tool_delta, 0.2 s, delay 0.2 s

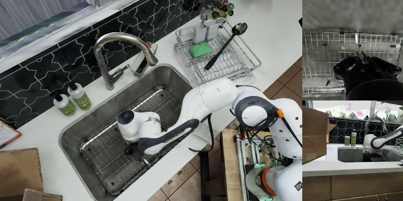R -59 1052 234, 10 98 -18, -76 -4 -64, 16. Camera 1151, 1 89 46, 100 -1 0

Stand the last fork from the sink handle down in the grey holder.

R501498510504499501501
